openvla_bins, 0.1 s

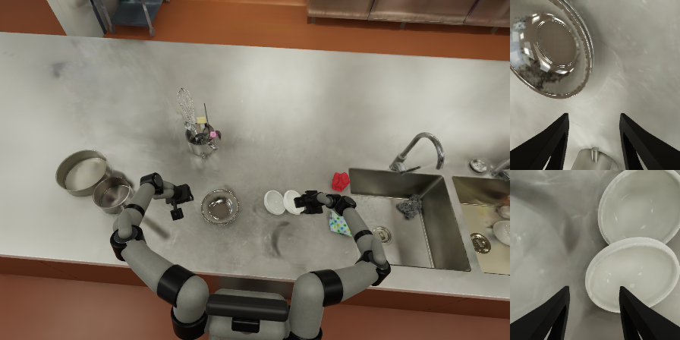R 208 170 1334, -53 39 75, -19 -92 34, 41. L -295 129 1301, 32 35 88, -94 26 24, 42. Camera 1336, 1 -54 -84

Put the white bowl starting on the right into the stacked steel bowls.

131 133 134 126 128 132 120 128 128 128 128 128 128 120
